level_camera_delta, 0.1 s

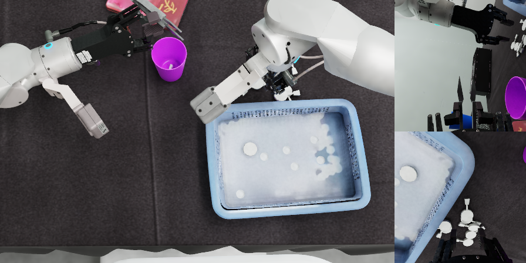R 133 775 302, 2 99 14, -60 -10 80, 34. L -56 696 363, 93 -7 35, 12 99 -12, 26. Camera 846, 2 97 25, 100 -2 0

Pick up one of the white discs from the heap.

R501510502499500499499 L500500500500500500498
